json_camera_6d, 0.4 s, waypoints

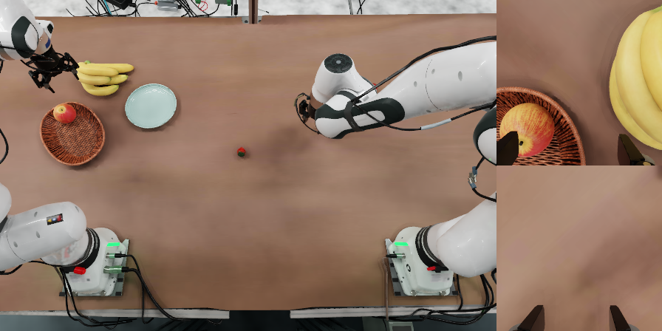R 236 -145 1083, 3 33 94, 75 61 -24, 60. L -664 -293 1076, -6 41 91, 74 -59 32, 89. Camera 1024, -1 -35 -94
{"right": {"position": [0.236, -0.145, 1.083], "rotation": [0.657, -0.718, 0.229, 0.753, 0.613, -0.237], "gripper": 0.060}, "left": {"position": [-0.664, -0.293, 1.076], "rotation": [-0.670, -0.693, 0.265, 0.740, -0.593, 0.318], "gripper": 0.089}}

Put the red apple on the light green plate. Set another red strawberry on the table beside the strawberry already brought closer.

{"right": {"position": [0.406, -0.188, 1.089], "rotation": [0.938, -0.331, 0.103, 0.347, 0.881, -0.321], "gripper": 0.060}, "left": {"position": [-0.697, -0.219, 1.072], "rotation": [-0.247, -0.906, 0.343, 0.969, -0.236, 0.073], "gripper": 0.089}}
